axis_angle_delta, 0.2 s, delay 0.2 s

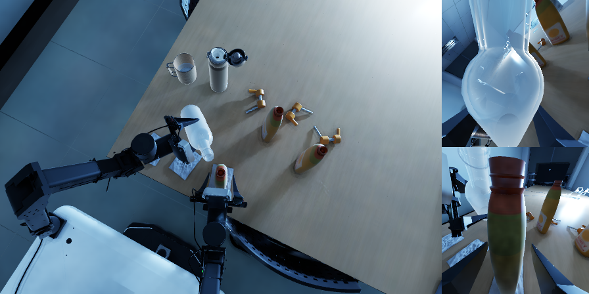R 396 -143 127, 92 35 -15, 36 -93 0, 72. L 493 -12 154, 81 -56 -13, -45 -48 -75, 72. Camera 306 -190 973, 21 11 -97, 46 -89 0

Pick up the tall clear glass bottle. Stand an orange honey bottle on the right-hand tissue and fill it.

right position: -4.7 -2.0 2.6; rotation: 0.42 -0.91 -0.02 4.6; gripper: 7.2
left position: 1.1 8.2 0.7; rotation: -0.79 0.37 0.50 3.8; gripper: 3.1
